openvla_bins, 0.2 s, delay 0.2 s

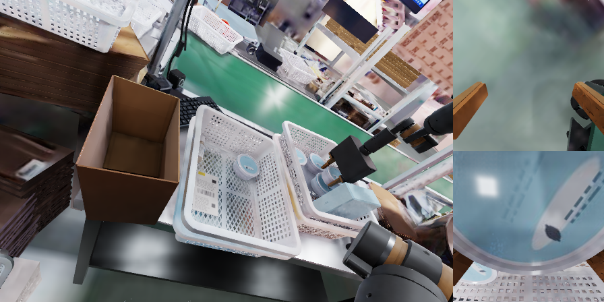R 378 89 801, -47 59 65, 3 75 -66, 71. L -694 707 207, -59 46 66, 66 -19 72, 72. Base. Head -49 54. Camera 509, 48 -64 -60

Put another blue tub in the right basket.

128 126 127 129 128 128 255 128 128 128 128 128 128 255 128 128 128 128 128
